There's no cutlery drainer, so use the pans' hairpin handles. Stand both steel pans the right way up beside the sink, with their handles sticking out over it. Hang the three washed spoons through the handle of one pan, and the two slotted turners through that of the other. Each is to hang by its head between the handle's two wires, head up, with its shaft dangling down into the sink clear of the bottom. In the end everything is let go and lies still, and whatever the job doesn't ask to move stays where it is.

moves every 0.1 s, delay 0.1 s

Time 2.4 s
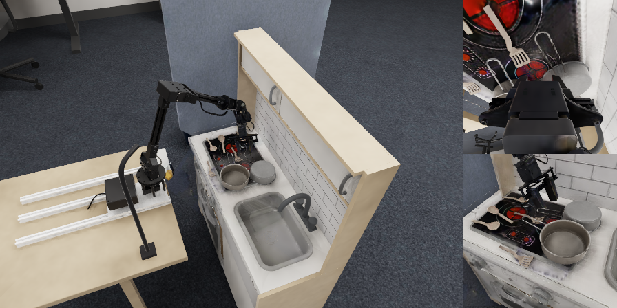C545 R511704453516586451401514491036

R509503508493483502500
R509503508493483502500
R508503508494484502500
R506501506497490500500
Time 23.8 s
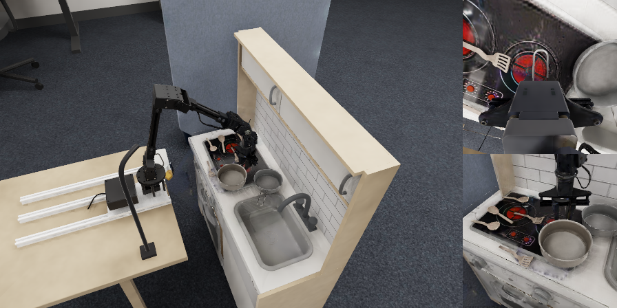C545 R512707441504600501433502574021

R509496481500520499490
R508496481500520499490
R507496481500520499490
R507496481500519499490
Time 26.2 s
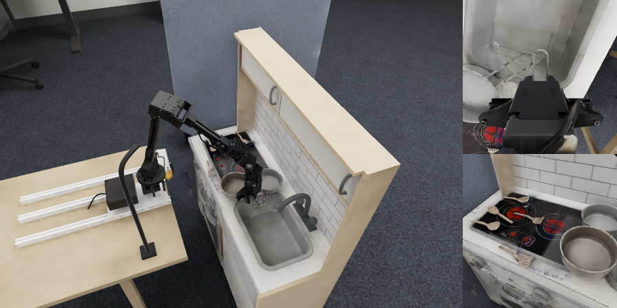C545 R514706402501600500583499556021

R493503490500512501490
R495503492499508501490
R496505493499507501490
R496506493499507501490
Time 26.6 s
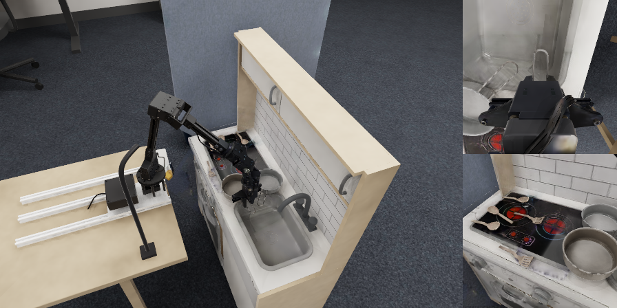C545 R512708400500600501589500545021

R496507492499508501490
R496507492499508501490
R497504493499505501490
R497501495
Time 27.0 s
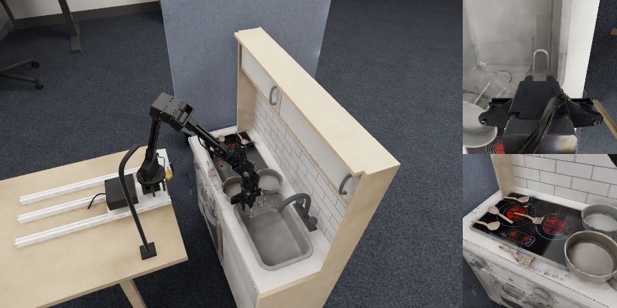C545 R511710398499600501593501537021

R498500495
R498500495
R498500496
R498500496
R498500497
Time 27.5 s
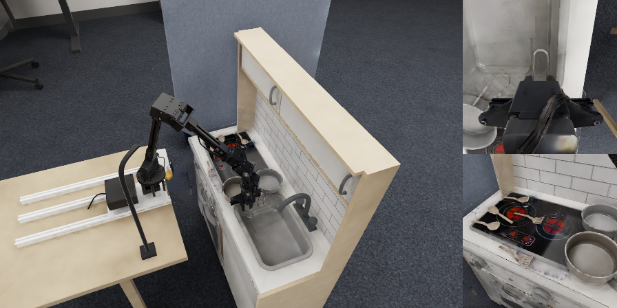C545 R511710398499600500593501536021

R499500498
hold
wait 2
R500500500500500500522
R500500500500500500522
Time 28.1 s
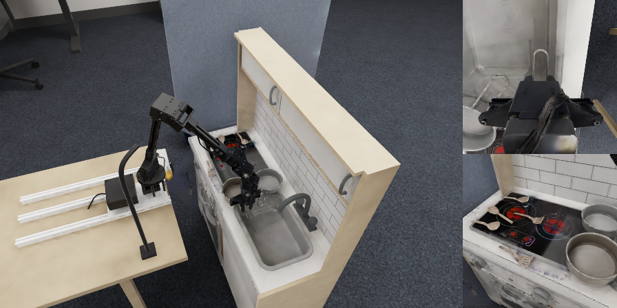C545 R511710397498600500593501536024

R500500500500500500517
hold
hold
hold
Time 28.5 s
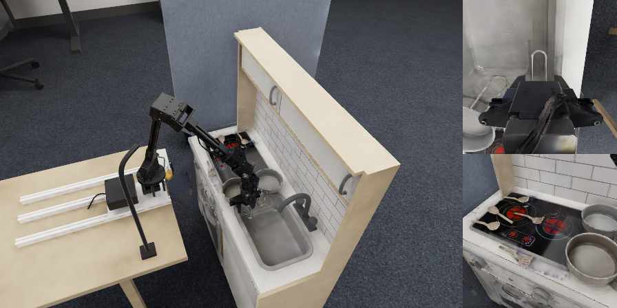C545 R511710397498600500593502536041

hold
R500494500
R501489500
R501484500
R502479500
R501481505500492499500
R501485509499484500500
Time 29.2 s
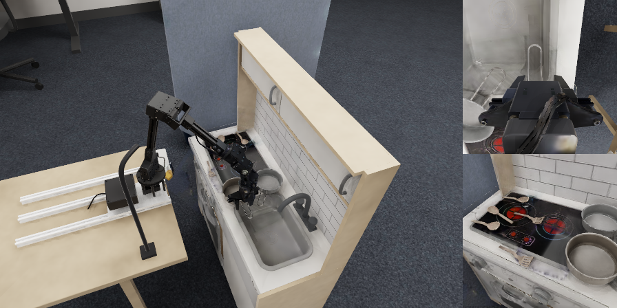C545 R509705398496600501593504537041

R501490513499480501500
R500493515499479501500
R500494519499479502500
R498496520500479502500
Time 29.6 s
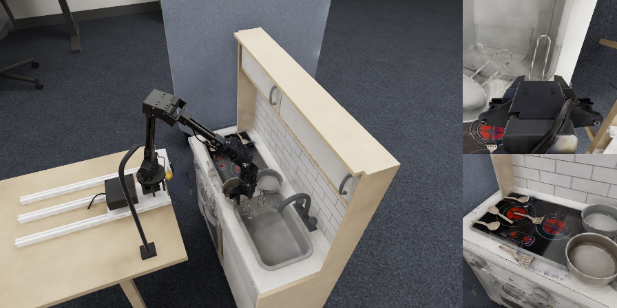C545 R509702402494600498580506559041

R498497521500478502500
R497496522499479502500
R495498524499478503500
R495499525500478503500
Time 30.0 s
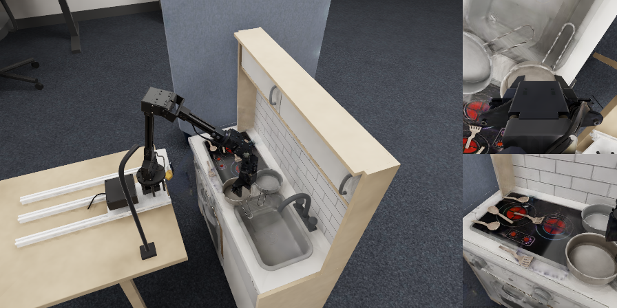C545 R508701410493600495560508579041

R494499526500479503500
R494499525499479503500
R494499526499478502500
R494500526500478502500
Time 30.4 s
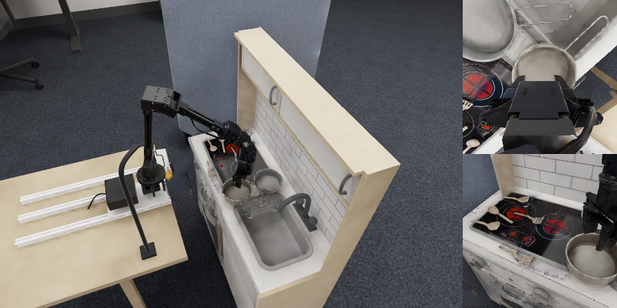C545 R506701420491599492536510593041

R494500526500478503500
R494500526499478503500
R493500527499478503500
R493500527500478503500
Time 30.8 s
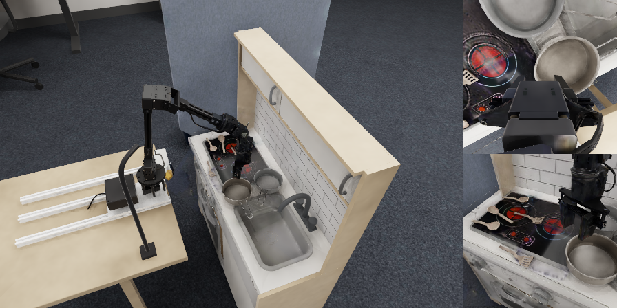C545 R504701430491599489508512599041

R493500527500478503500
R493501526499479503500
R493501527499478503500
R493501527499478503500
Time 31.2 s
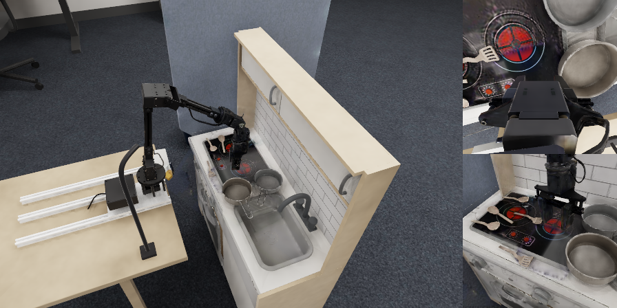C545 R501701440491599486479512597041

R494501527499478502500
R493501527499478503500
R494501527500478503500
R495500528500479502500
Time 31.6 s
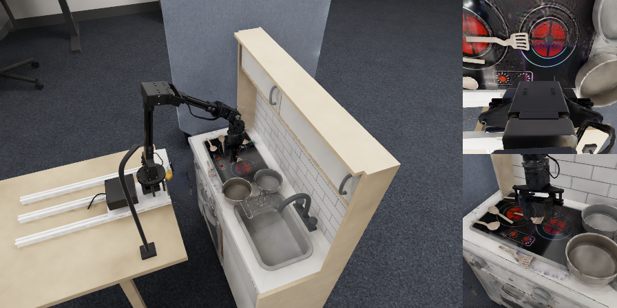C545 R497702448491598482456512589041

R495501527499479502500
R495501527499478502500
R495501527499478503500
R495501527500478503500
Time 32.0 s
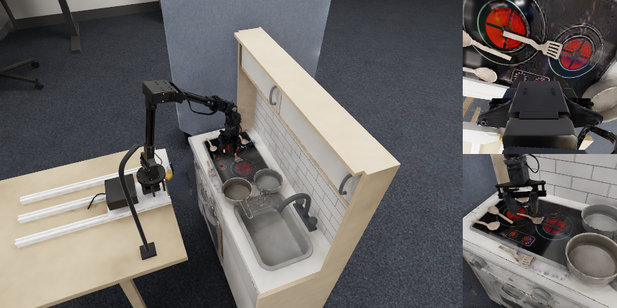C545 R495703457494598479432511573041

R494501527500478502500
R494501527499479502500
R494502526499479502500
R494502526499478502500
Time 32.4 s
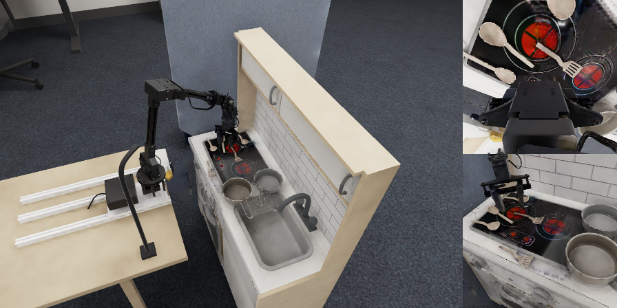C545 R492704467498597477413509548041

R494502525499478503500
R494503524499479503500
R494504522499479502500
R495503521499479502500
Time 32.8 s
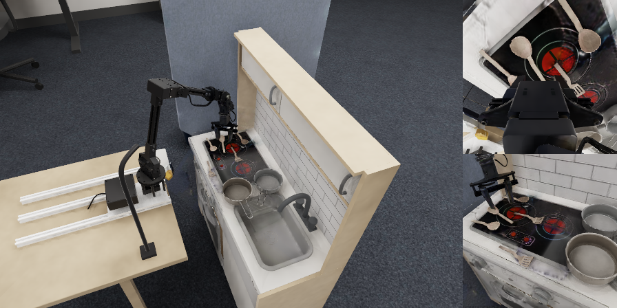C545 R490705475501597475402506521041

R496501515500487501500
R497502513500488501500
R497502513500484502500
R497502513500486502500
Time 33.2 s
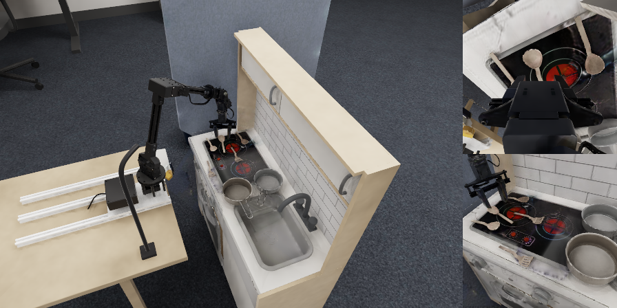C545 R489706479503597475400504502041

R497504511500489501500
R498505510500490501500
R497505509499490501500
R497504510500490501500
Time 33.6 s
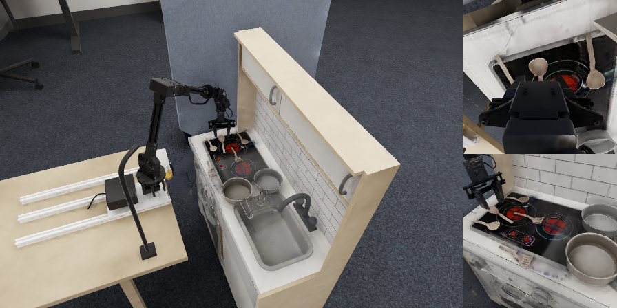C545 R488708481504596474400502491041

R498504510501490501500
R499503507501493500500
R499501505500497500500
R499499504
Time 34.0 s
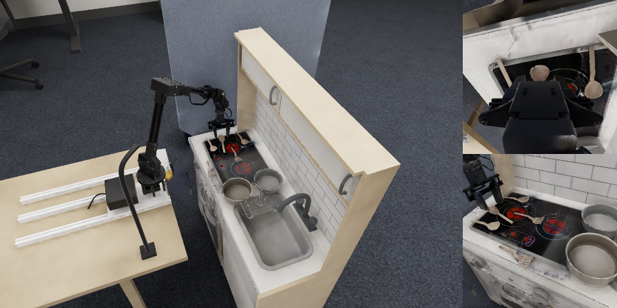C545 R488709482506597474401501484041

R498500504
R499500505
R499499504
R499499503
R500500502
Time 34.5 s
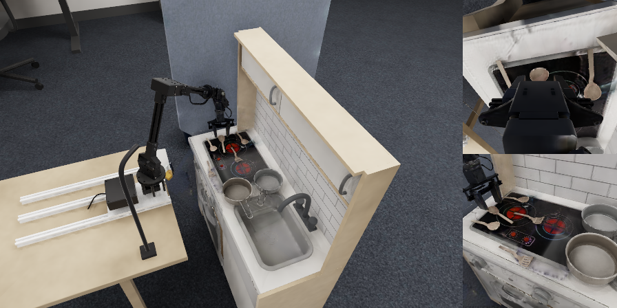C545 R488709483506597475402502483041

hold
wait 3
R499505499
R499508498
R498509497
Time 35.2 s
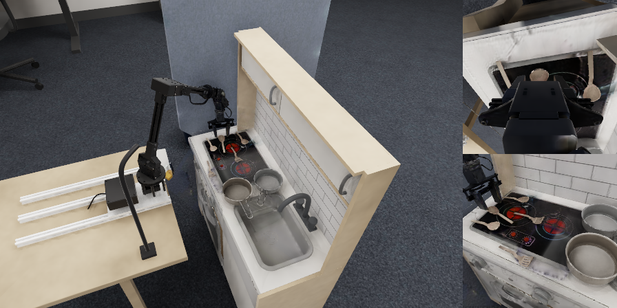C545 R488710484506597476402502482041

R498508498499502500500
R499508498
R499509497
R499509498
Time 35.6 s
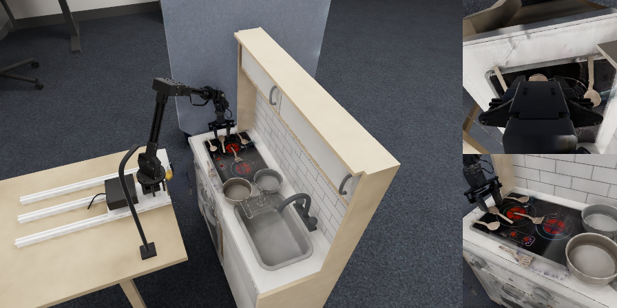C545 R488712484507597476402502481041

R498508497
R498505497
R498503497
R499502497
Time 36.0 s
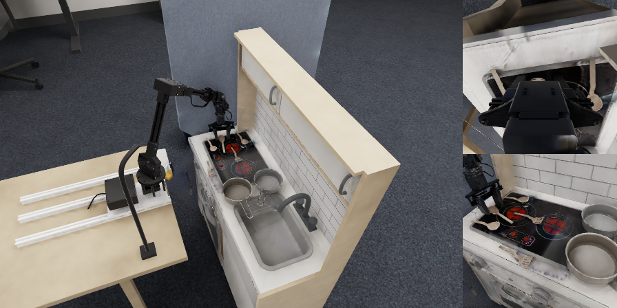C545 R488713484507597476402502481041

R499502497
R498502498
hold
hold
hold
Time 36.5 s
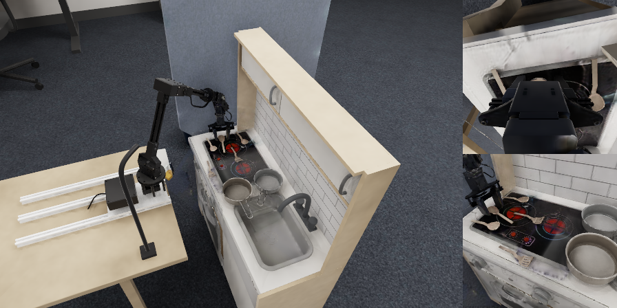C545 R488714484506597475402502482041

hold
hold
R501500500500500500460
R500500500500500500460
R500500499500500500474
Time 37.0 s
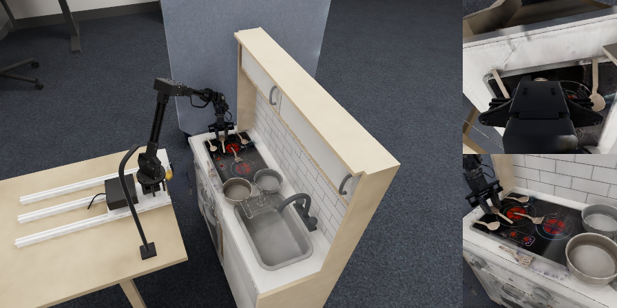C545 R488714484506597475402502482026

R500500500500500500475
R500500500500500500475
R500500500500500500475
R501493495501505496490
R503486489502511492490
R503485486503513490490
R506485487505515488490
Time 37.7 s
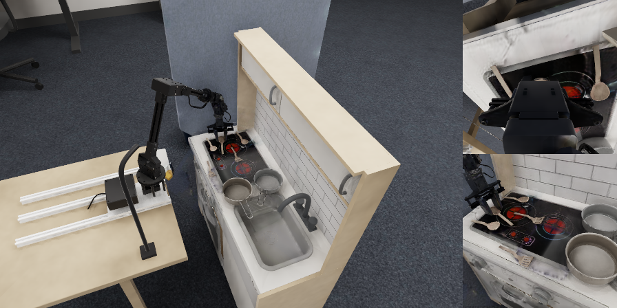C545 R488712481512596475401511494026

R506486485505515489490
R505487483504514489490
R507487481504515488490
R508487479504515488490
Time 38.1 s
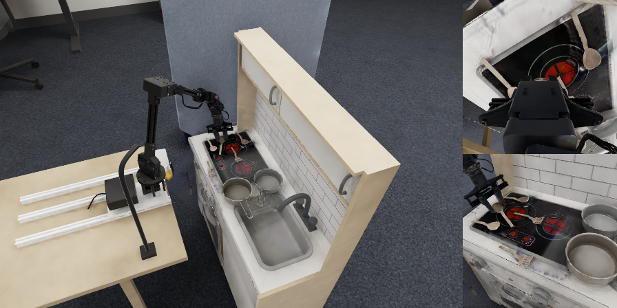C545 R490707475524594476405528516026

R507488478504515488490
R507488477504515488490
R508488476503515488490
R508487476504515488490
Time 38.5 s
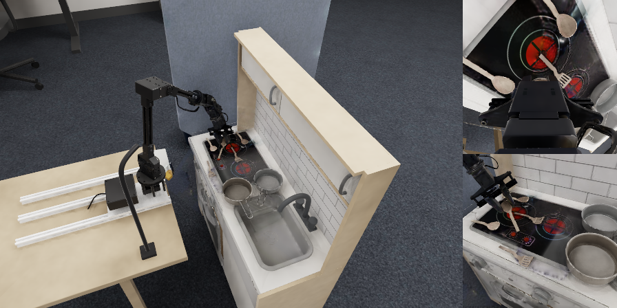C545 R493704467535590474417543537026

R508488475504515488490
R508489474503515488490
R508489475504515488490
R507489474504516488490
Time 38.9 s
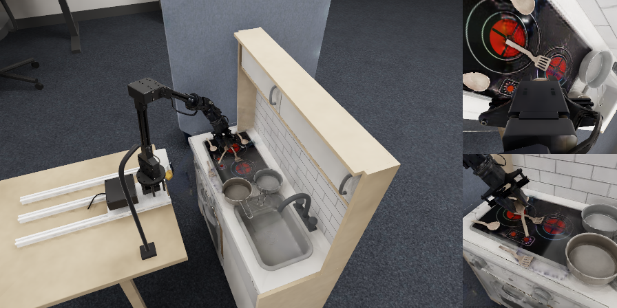C545 R496700457545584470436554555026

R507489474503516488490
R508490474503515488490
R507490473503515488490
R507489472503516488490
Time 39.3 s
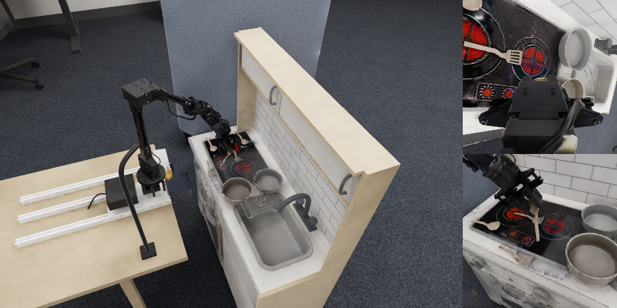C545 R500696448553577463460560569026

R507490472503516488490
R507490472503516488490
R506490471503516488490
R507490472503516488490
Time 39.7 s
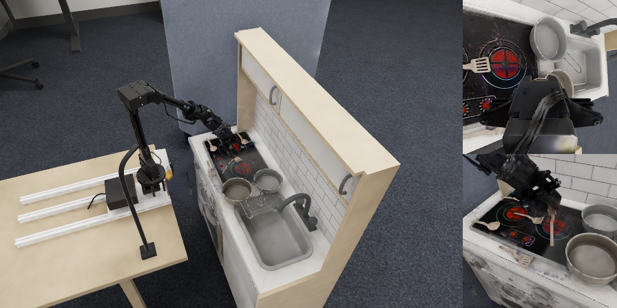C545 R503692438557569456486561578026

R506490471502516488490
R506490471502516488490
R506491472503516488490
R506491471503516487490
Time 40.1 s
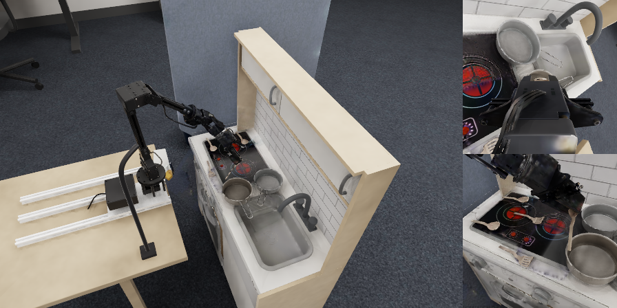C545 R507689428559561447514557581026

R505491471502516488490
R505491471502517488490
R505491472503516487490
R506492473503516487490
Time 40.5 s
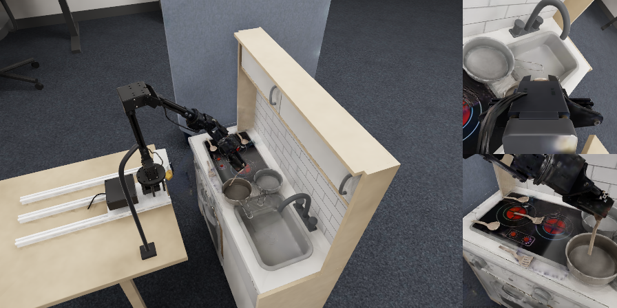C545 R509685417557553438541547578026

R506493473502516488490
R505493474502516488490
R505494475503517488490
R506493476503516487490
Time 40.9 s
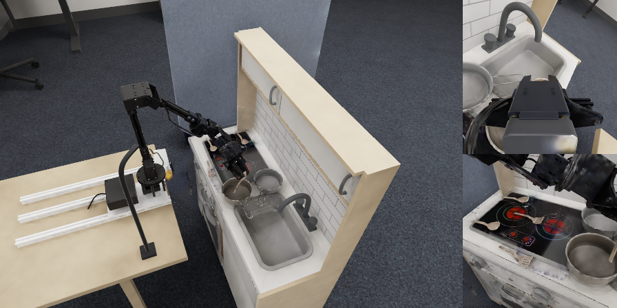C545 R510684407550548428564535568026

R506494477502516487490
R505495478503516487490
R505496480503516487490
R505496481502516487490
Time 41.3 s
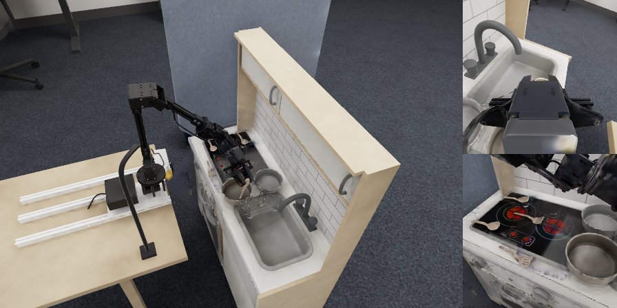C545 R512682399542543420582518554026

R504497488501509492490
R503500491501507494490
R503501490502509492490
R502502490501510493490
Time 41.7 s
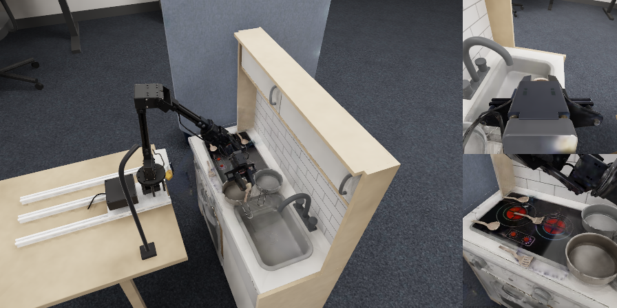C545 R513683396538541417589508545026

R502500491501508494490
R502502494500504497490
R501504497
R501505498
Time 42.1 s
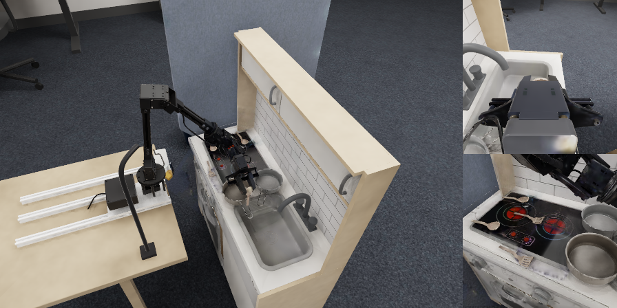C545 R513685394534540415592503538026

R501503497
R500501497
R500498498
R501498498
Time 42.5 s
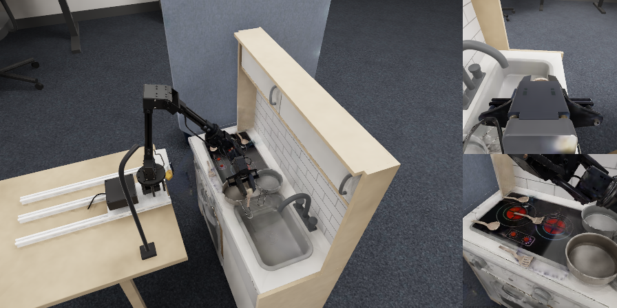C545 R513686394534540415592503538026

R501498498
R500498497
R500498498
R500498498
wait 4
R500503500501499500490
R498508500501498501490
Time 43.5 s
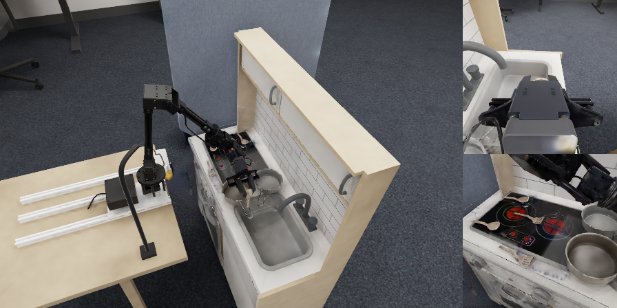C545 R513686393534539414593503538026

R498509501
R500510504
R500511504
R499511503
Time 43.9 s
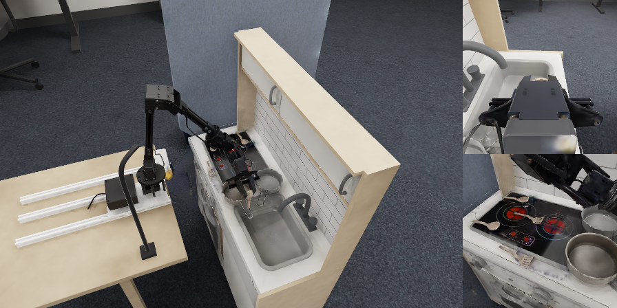C545 R514688393534539414593501537026

R499514499
R499518495
R500521494
R501521493
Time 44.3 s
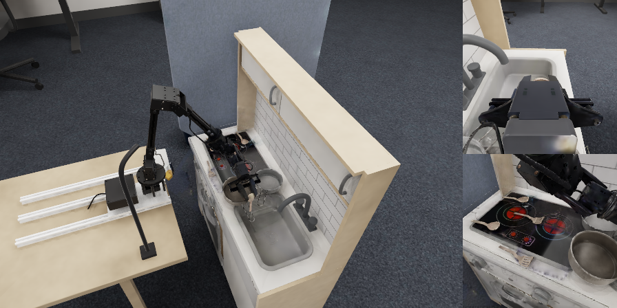C545 R515691392535538415592500538026

R501515495
R500512497
R500512498
R500512498
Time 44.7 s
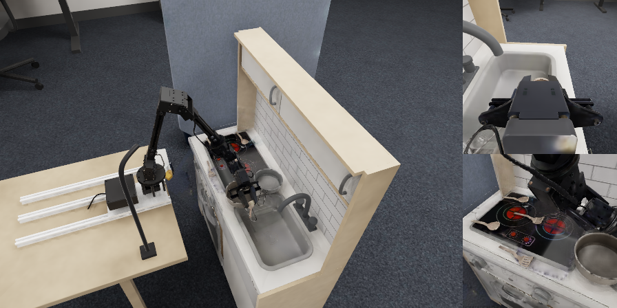C545 R515697390535539414592502538026

R499510498
R499509501
R499510503
R499510504
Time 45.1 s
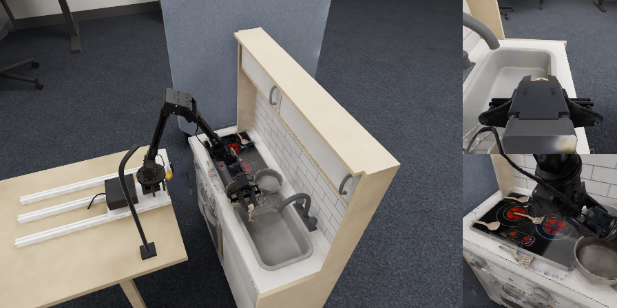C545 R515700390534539414593502538026

R499508504
R500505503
R500503502
R499502501
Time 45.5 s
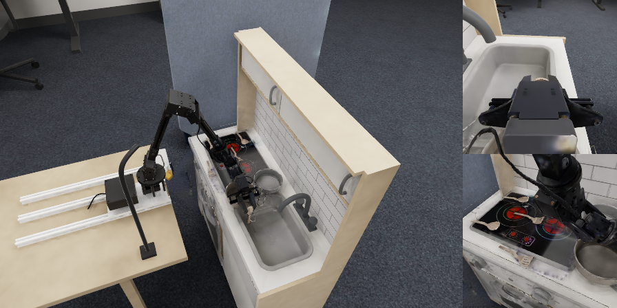C545 R514702390533540414593503537026

R500502502
R500502502
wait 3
R497497504
R495493507
R495492513
R494493516
R495496511
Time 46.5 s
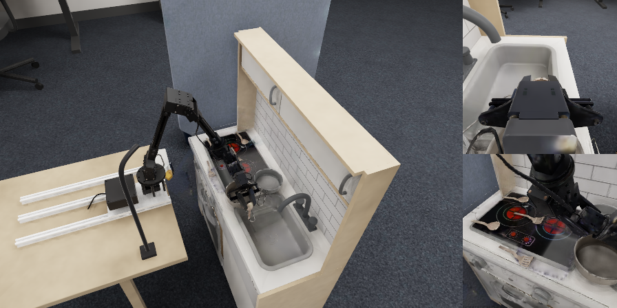C545 R514700394534540415593500537026

R496498510
R495499510
R496500508
R496500507
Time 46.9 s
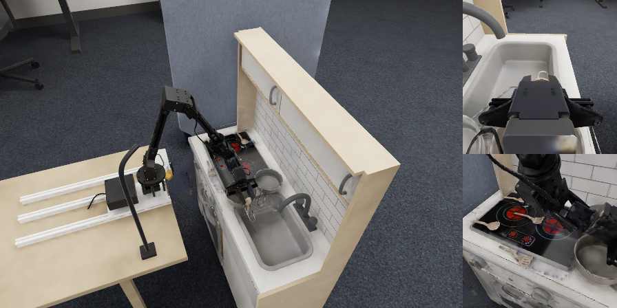C545 R513700397535540415592500538026

R495499507
R496499505
R496499505
R496499506
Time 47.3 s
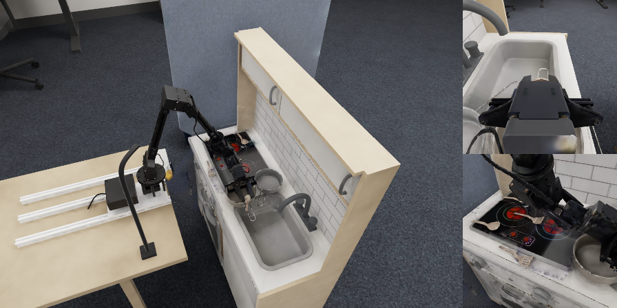C545 R512700399534540415593500538026

R496499507
R495499507
R497499504
R498499502
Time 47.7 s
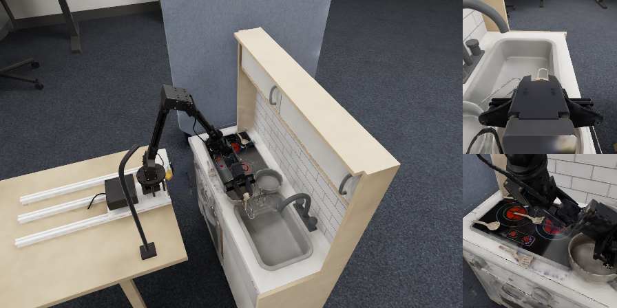C545 R512700401535540415592501538026

R497500500
R498499500
R498499501
R497499501
hold
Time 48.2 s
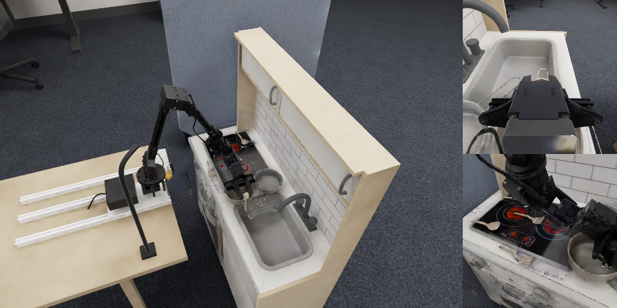C545 R511700401534540415593501538026

hold
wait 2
R502502493
R504504485
R507503481
